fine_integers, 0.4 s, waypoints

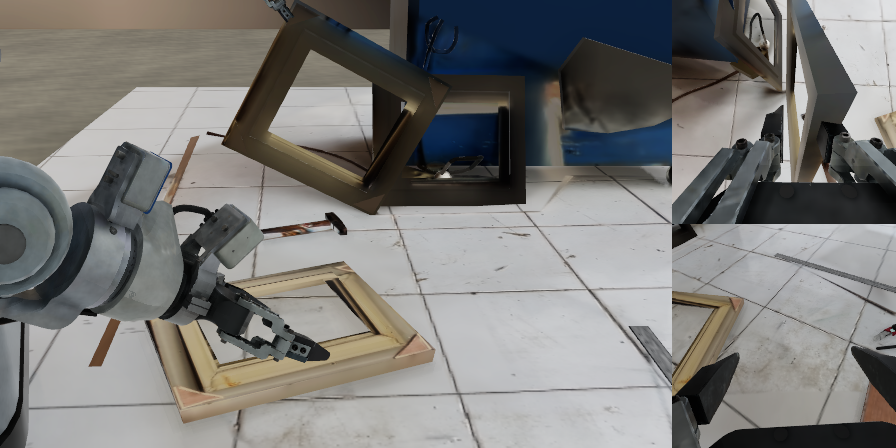R 305 -340 243, 79 20 -58, 25 -97 1, 101. L 603 535 416, 59 -15 -80, -26 -97 -1, 25. Camera 115 -919 599, 34 86 -37, 93 -37 0
30482,-34020,24262,-26760,-3434,-13885,10140,60330,53506,41609,28823,-3827,9711,2463

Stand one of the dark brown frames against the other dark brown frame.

30482,-34020,24262,-26760,-3434,-13885,10140,59621,53200,38347,27934,-3688,11472,0
